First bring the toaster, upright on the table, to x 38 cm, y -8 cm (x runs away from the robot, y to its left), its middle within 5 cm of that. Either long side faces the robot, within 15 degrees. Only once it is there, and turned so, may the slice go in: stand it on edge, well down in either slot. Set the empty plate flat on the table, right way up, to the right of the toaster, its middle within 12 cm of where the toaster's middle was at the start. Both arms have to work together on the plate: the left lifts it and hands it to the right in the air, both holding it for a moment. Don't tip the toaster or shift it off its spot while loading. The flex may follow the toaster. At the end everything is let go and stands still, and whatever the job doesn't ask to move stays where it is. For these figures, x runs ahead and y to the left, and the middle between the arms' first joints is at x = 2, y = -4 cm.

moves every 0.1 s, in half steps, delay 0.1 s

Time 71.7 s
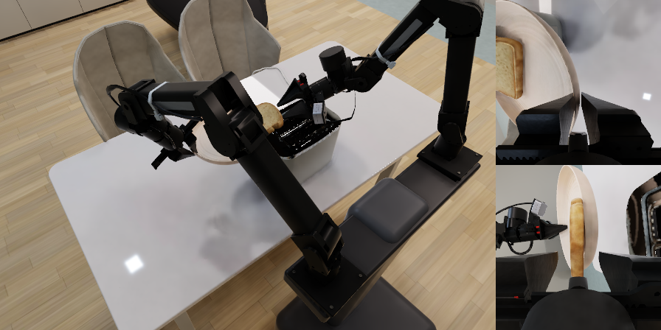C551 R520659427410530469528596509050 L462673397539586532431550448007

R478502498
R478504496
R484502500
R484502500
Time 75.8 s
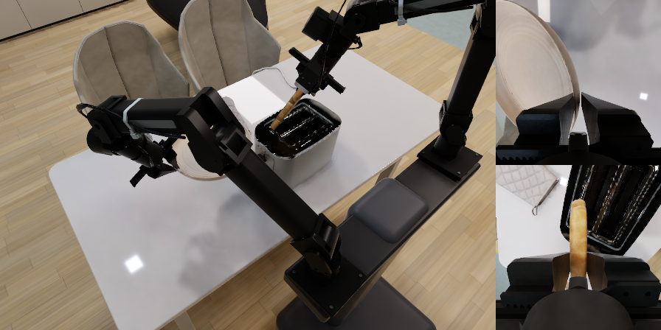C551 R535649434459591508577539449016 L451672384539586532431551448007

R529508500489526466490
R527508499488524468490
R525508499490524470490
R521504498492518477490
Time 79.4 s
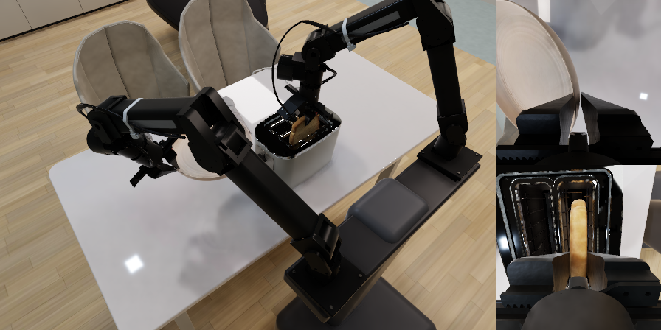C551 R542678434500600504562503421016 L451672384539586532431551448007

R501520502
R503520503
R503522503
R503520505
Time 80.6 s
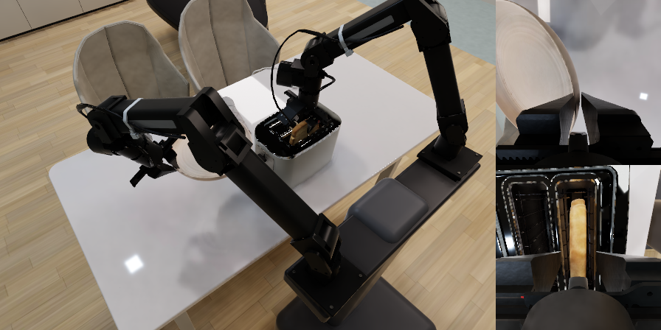C551 R542683434500600504561503421042 L451672384539586532431551448007

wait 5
R500482500
R500466500
R492442498498508501500
R487428496493518504500
R479444492488530505500
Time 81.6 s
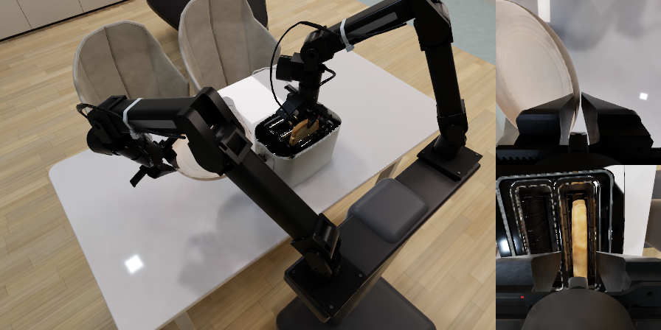C551 R542677435501600504559503419042 L451672384539586532431551448007

R477464487482538503500
R475478487481542503500 L503500505
R473482486481542503500 L504498507
R470482488482542503500 L509496511
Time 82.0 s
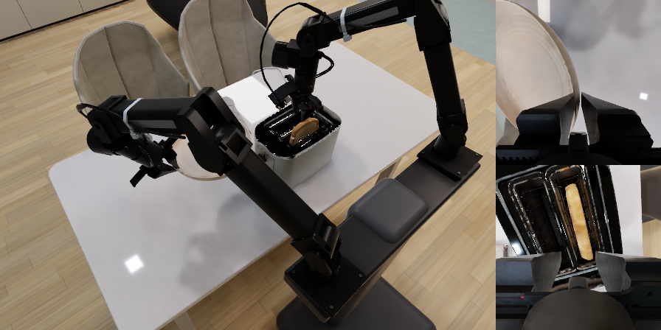C551 R537670434498600496539497408042 L452672384539586532431551449007

R470482488482544503500 L511494511498498499494
R470482489481544503500 L511490513
R470482489481544503500 L511490513
R470482489482542503500 L511492511
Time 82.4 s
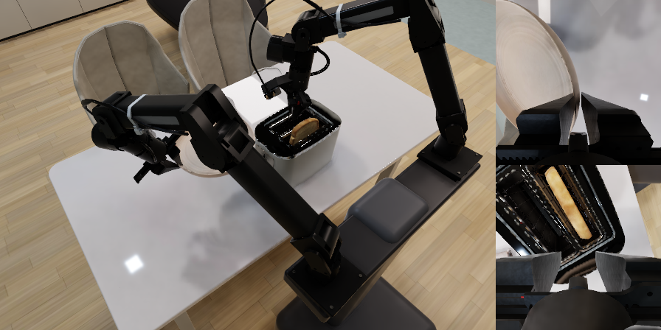C551 R532668432494599487513488402042 L454672386540586531431550448007

R468482489482542503500 L511492511
R467482491482544505500 L509492511
R467482491482544505500 L509490511
R465480492482544505496 L509492511
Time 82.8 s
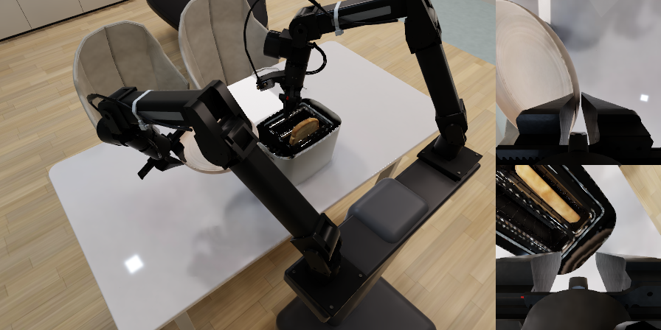C551 R527665430488597479486478403042 L456671388540587531431550448007

R463480492484542506500 L509492511
R463482492484542506500 L507492510500498500494
R462480494484544506500 L507492512
R460478493484544506500 L507492512
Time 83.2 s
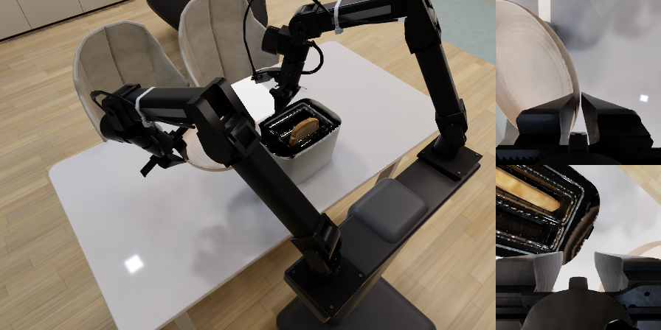C551 R521663428480595475461468413039 L457670390540587530431550448007

R460476493484542506500 L507490510
R461476491483542508500 L506488510
R462476494483542508500 L506490508
R461480491485542508500 L505494505
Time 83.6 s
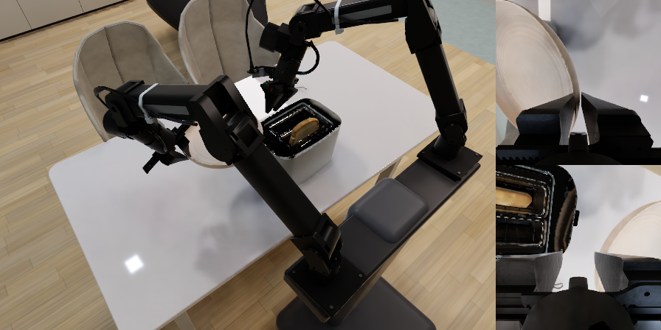C551 R515660427471591472440460431039 L459669391540587530431550448007

R459484491486542506500 L503496505
R460502487488532505500 L501496504
R464516488493520504500 L501496504
R475518491497510503500 L501496502
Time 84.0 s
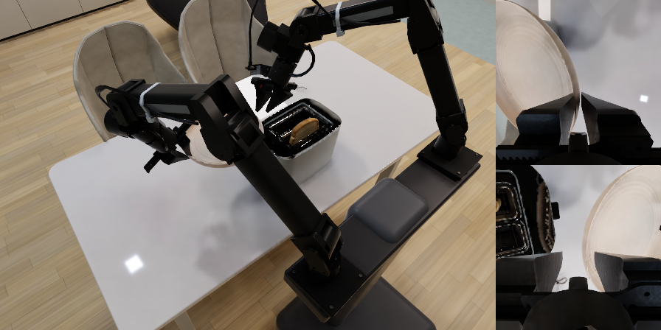C551 R509660425462588473427453449039 L459669391539587530431550447007

R484518491 L499496502
R485516494 L499496504
R485518494 L499498504
R488514497 L499498502
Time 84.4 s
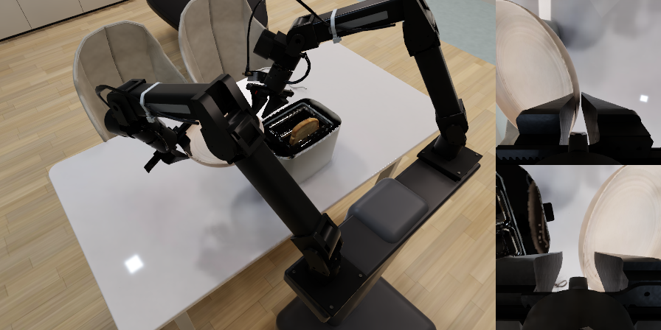C551 R506664423461588472426452453039 L459669392539587530431550447007

R488510497
R488512497
R488512497
R488512497
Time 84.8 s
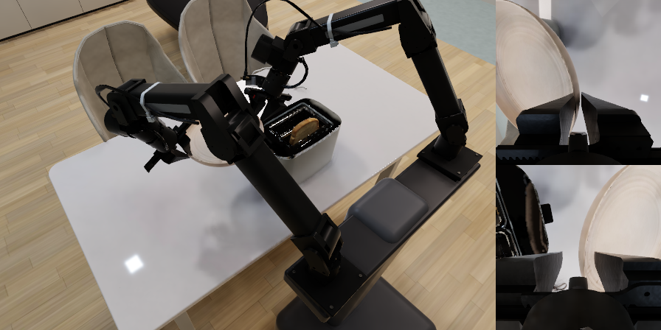C551 R505666423461588472426452453039 L459669392539587531431550447007

R490508497
R492504498502498501462
R494500500502498501462
R496498501504498501476
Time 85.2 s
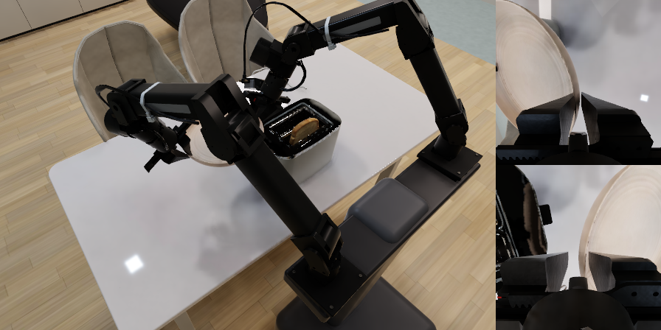C551 R504667422461587471426452453009 L459669392539587531431550448007

R499498504504500501492
R497498503504498501492
R498498501503498503492
hold
hold
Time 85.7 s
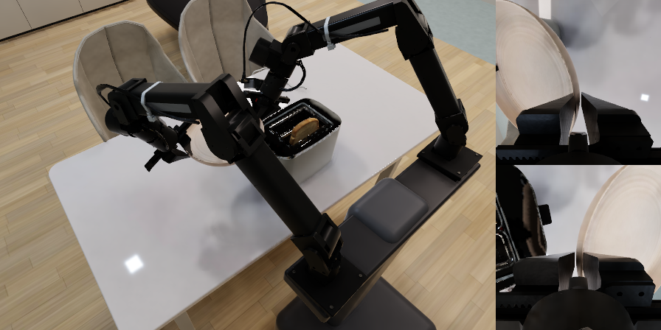C551 R504667422461588472426452453009 L459669392539587531431550448007

hold
hold
L502500499498500499540
L502500499498500499540
R498496499 L498502499498500501534
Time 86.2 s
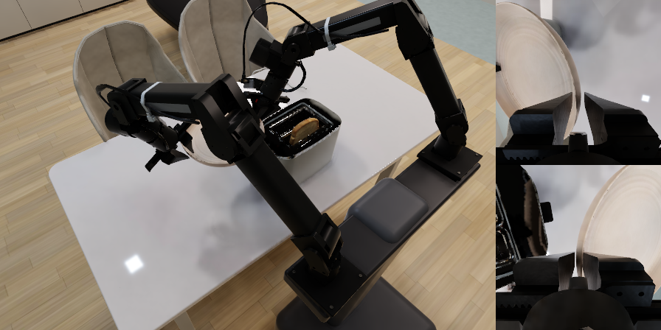C551 R504668423461588474427453451009 L460668392540586531432551448026

R497494497 L496504501497502503514
R497494497 L496504499
R497494497 L497506497
R496496499 L499506498
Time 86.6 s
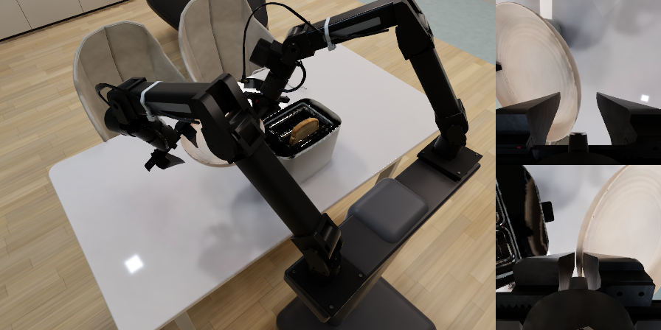C551 R504668423461588474427453451009 L460668392539587531431550447050

R498496499 L498504499
L491488495
L484470489
R518500517500504500493 L489466487
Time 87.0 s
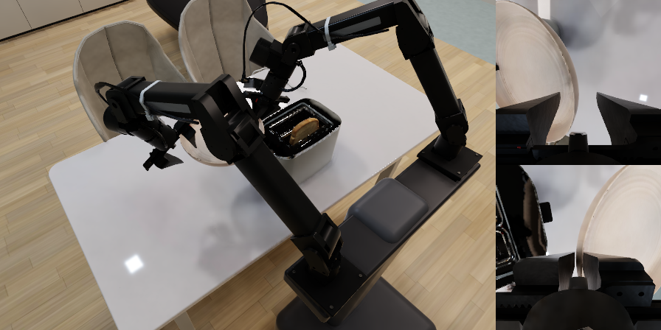C551 R504668422461588473427452451009 L458666392539587530430549448050

R537502537501508498493 L493474481
R551502554501510498492 L502482480
R557504555501510498492 L504482478
R555504549500508500493 L504480478
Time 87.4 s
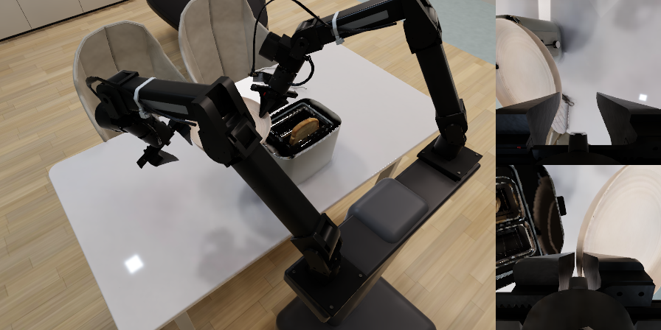C551 R511667430460588475424453456009 L457662389539587530431549447050

R554504546500508500493 L506480479
R555504547500508500493 L506482479
R555504547501508498493 L505484481
R555504549501508498493 L504488487
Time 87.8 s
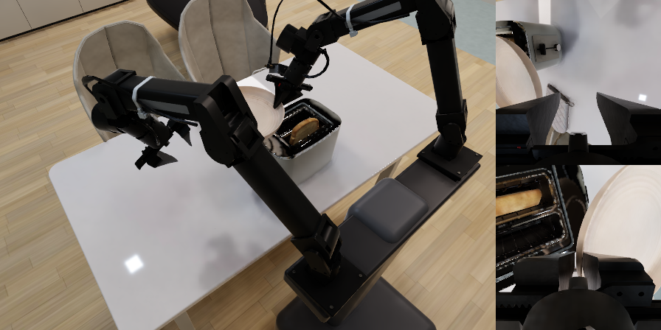C551 R522667441458588479420453463009 L457659386539587530431549447050

R557504547501508498493 L504494493
R557504547500508500493 L503496497
R557504547500506500493 L503496497
R555504547500506500493 L502496499
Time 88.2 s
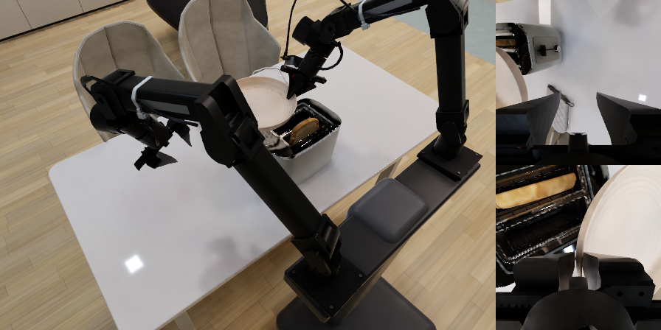C551 R531667450457588481418453467009 L457659385539587530431549447050

R556504545501506498493 L502496499
R559504543499508498493 L502496499
R561504542499508498493
R559506541499508498493
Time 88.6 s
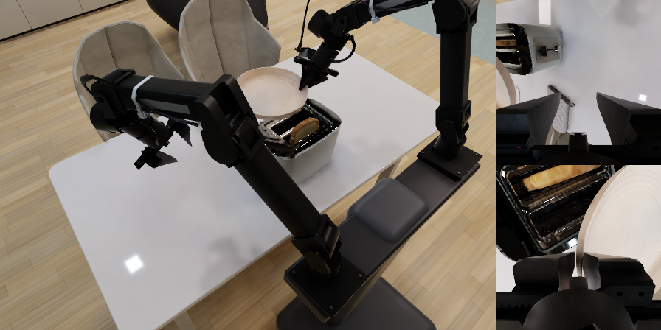C551 R541667460456588485416453473009 L458658385539587530431549447050

R559506541499506498493
R559504541499506498493
R559504541499506498493
R557504541498506499493
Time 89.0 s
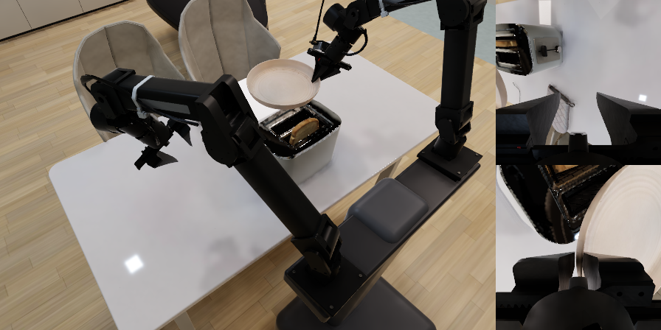C551 R552667470456589489414454478009 L458658385539587530431549447050

R557502543496506499493
R554502544498508499493
R555506542496508499493
R555506540496506499493
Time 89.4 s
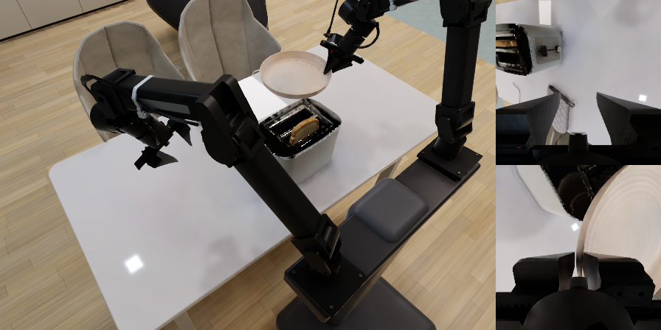C551 R563667480455589492413454484008 L458658385539587530431549447050

R555506540496506499493
R555508540496506499493
R555512542496508499493
R553514540496508499493
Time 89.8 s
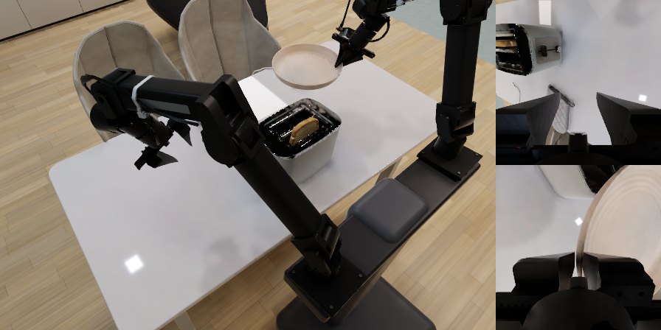C551 R573667490455589495411455490008 L458658385539587530431549447050

R550526537496508499493
R546538536496508499493
R543544533496508499493
R534554528498506501493
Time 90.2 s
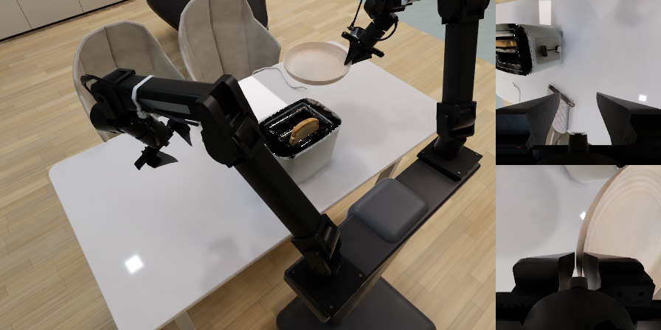C551 R583672499456590498410456497008 L458658385539587530431549447050

R527564522498506501493
R520570516498506501493
R513576506
R506582500498504501493
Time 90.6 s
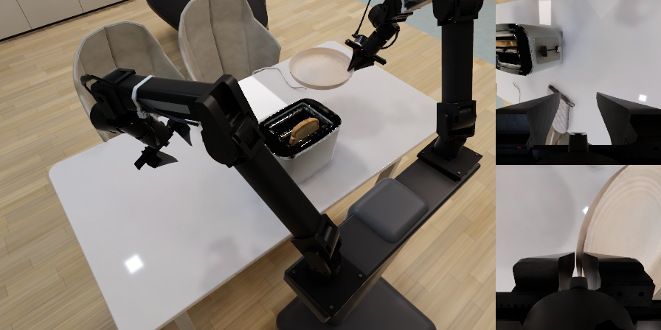C551 R588683504456590500410456501008 L458658385539587530431549447050

R501582496
R499580496498504501493
R500582494
R498580491496504501493
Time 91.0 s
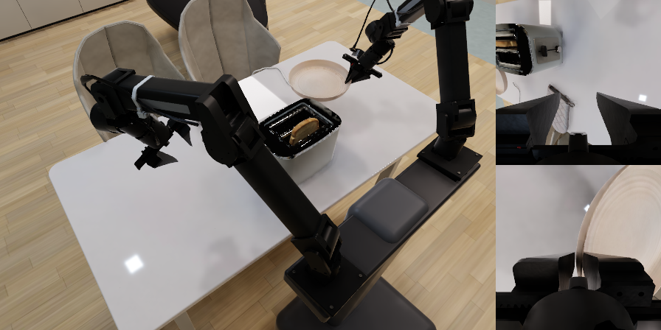C551 R589697505456590502410455502008 L458658385539587530431549447050

R498582491496504499493
R498578491
R499566489498502499493
R499556487
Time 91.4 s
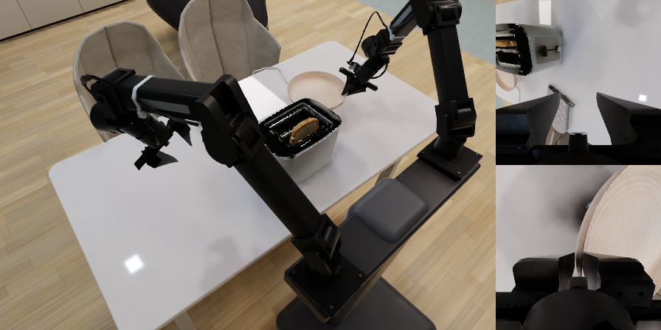C551 R589711505455589502411455504008 L458658385539587530431549447050

R499550489496502499493
R499546489
R499536489
R498528491
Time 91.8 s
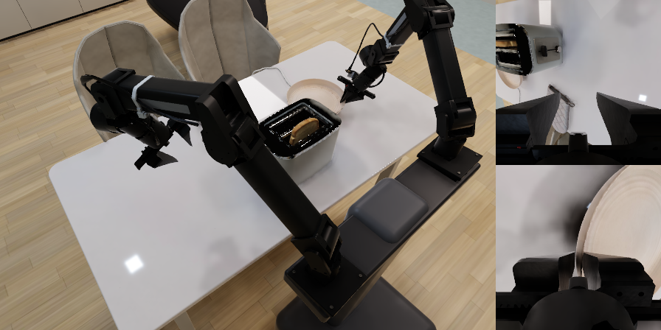C551 R589719505455589503411455506008 L458658385539587530431549447050

R498526491498502499493
R499526489
R501526488
R500528485
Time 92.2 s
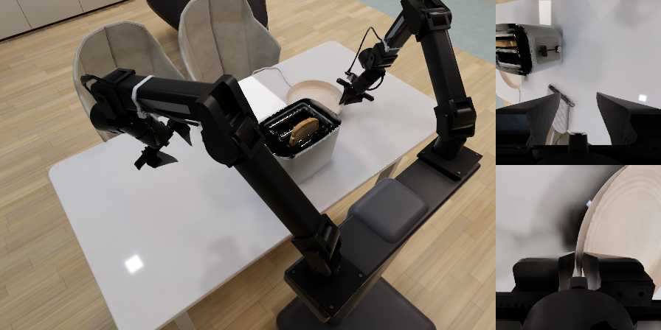C551 R589722505455589504411455506008 L458658385539587530431549447050

R500526485
R499520487
R499512489
R501510490
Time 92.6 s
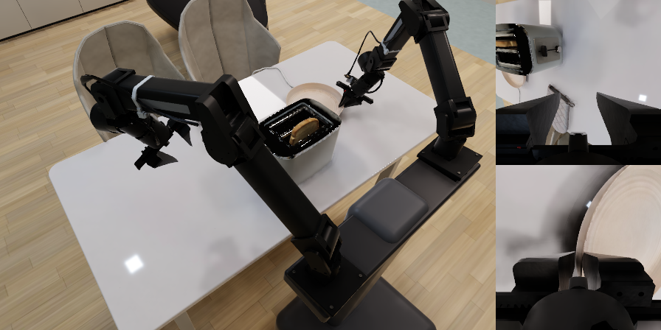C551 R589724505455589504411455507008 L458658385539587530431549447050

R501510488
R501510488
R501512488
R501510488
R503508490
R502504492
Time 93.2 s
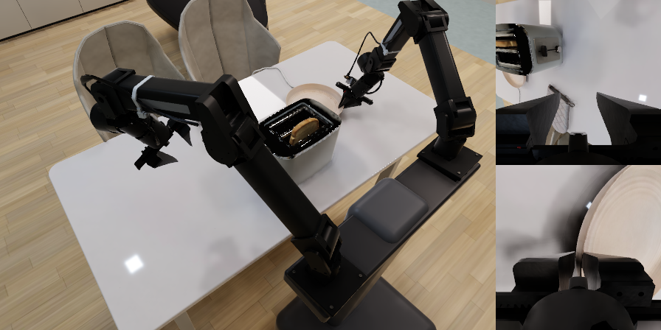C551 R588725504455589503411454507008 L458658385539587530431549447050

R504504495
R504504495
R503504497
R503502497
hold
R501502498499500498521
R500502500501500498521
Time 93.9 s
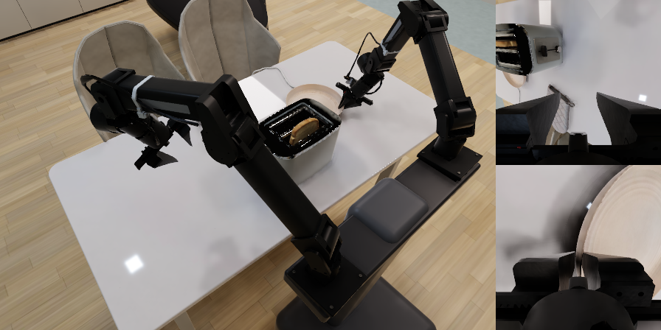C551 R589725504455589503411455507012 L458658385539587530431549447050

R500500500500500500516
R499496504
R498496506
R499496504
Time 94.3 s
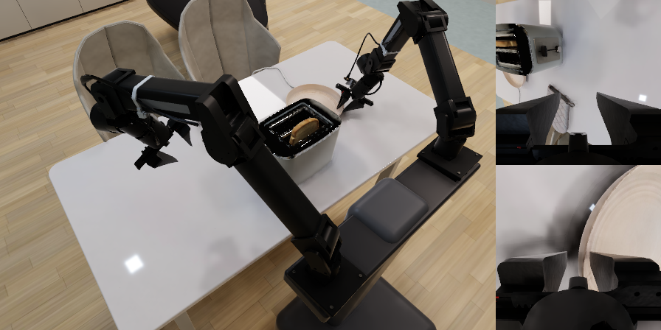C551 R589726503456590502410456507028 L458658385539587530431549447050

R499496504
R505484504
R514472502
R525452499
R532442497
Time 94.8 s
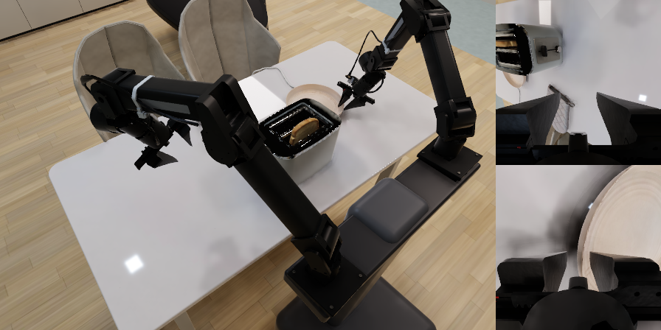C551 R591721503456590503411456508028 L458658385539587530431549447050

R533440495
R531442492
R524454490
R519464493
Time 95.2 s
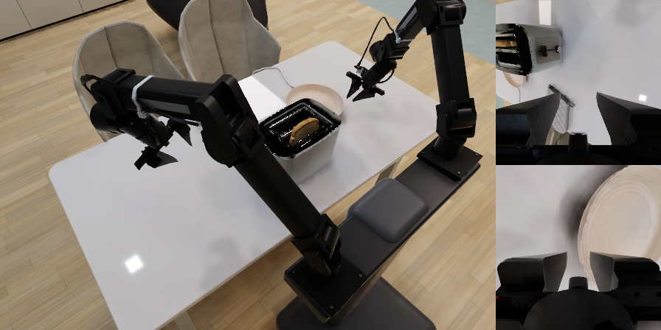C551 R596712503456590503411456508028 L458658385539587530431549447050

R510482494
R504492495
R499498496
R499498498
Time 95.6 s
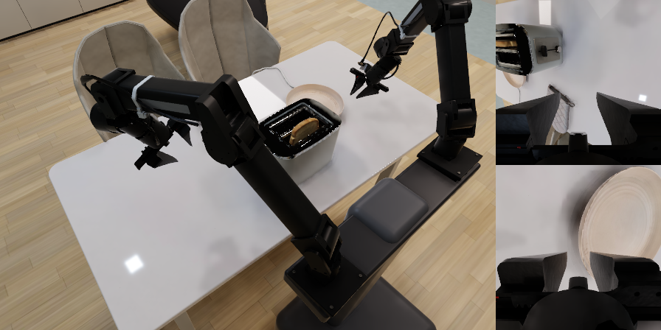C551 R598709503456590503411456508028 L458658385539587530431549447050

hold
hold
hold
hold
hold
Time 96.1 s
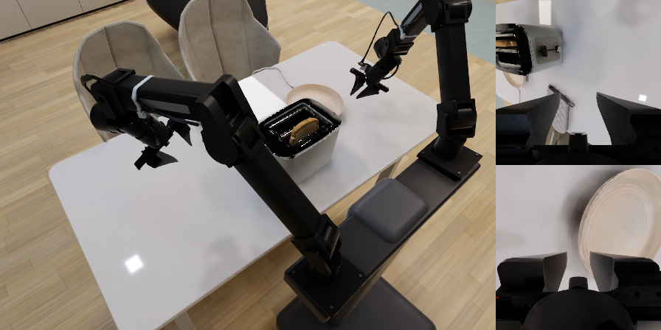C551 R598709503456590502411456508028 L458658385539587530431549447050

hold
hold
hold
hold
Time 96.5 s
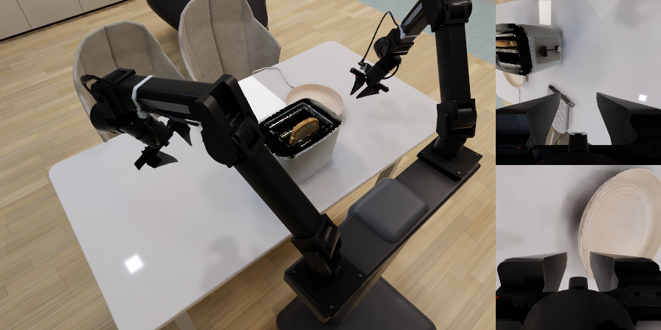C551 R598709503456590502411456507028 L458658385539587530431549447050

hold
hold
hold
hold
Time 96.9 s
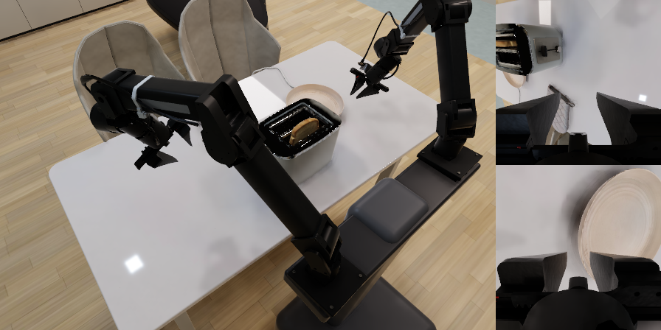C551 R598709503456590502411456507028 L458658385539587530431549447050

hold
hold
hold
hold
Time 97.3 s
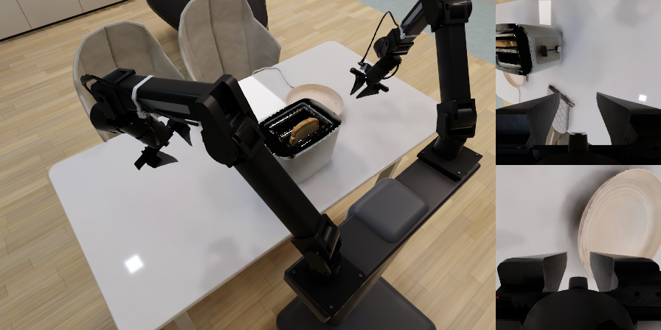C551 R598709503456590502411456507028 L458658385539587530431549447050

done
